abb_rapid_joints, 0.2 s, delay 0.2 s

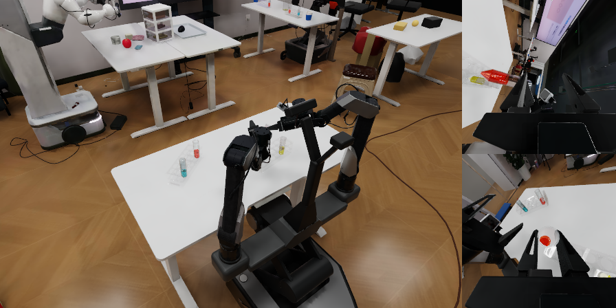R joints 37 88 -41 -29 9 25, 306 -75 215, 63 69 -35, 52 -71 -47, 29. L joints -59 101 -38 -63 31 -107, 300 8 252, 88 -47 -3, 17 25 95, 65. Camera -539 693 995, 64 -43 -64, -56 -83 0
T_ROB_R: MoveAbsJ [37.3,88.1,-41.1,-28.6,9.1,25.1], vmax, fine, tool0;
T_ROB_R: g_MoveTo 28.9;
T_ROB_L: MoveAbsJ [-59.1,100.8,-38.5,-63.0,31.1,-106.8], vmax, fine, tool0;
T_ROB_L: g_MoveTo 64.6;

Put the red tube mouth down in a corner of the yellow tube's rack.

T_ROB_R: MoveAbsJ [32.0,86.8,-34.7,-42.4,12.6,41.2], vmax, fine, tool0;
T_ROB_R: g_MoveTo 0.0;
T_ROB_L: MoveAbsJ [-59.1,100.8,-38.5,-63.2,31.1,-106.8], vmax, fine, tool0;
T_ROB_L: g_MoveTo 63.7;
